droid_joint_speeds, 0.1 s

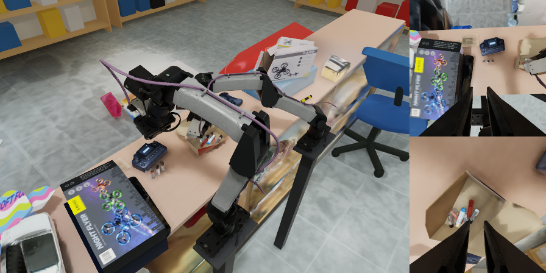R joints 49 152 151 -88 7 -68, 345 59 79, 11 -5 -99, 89 45 7, 23. L joints 12 75 90 -80 6 12, 272 352 294, 44 -1 -90, -3 -100 0, 23. Camera -289 714 857, 51 -55 -66, -73 -68 0

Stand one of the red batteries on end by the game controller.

[0.00, -0.10, -0.18, 0.12, -0.02, -0.01, 0.74, 0.00, 0.00, 0.01, 0.00, 0.00, 0.00, 0.75]
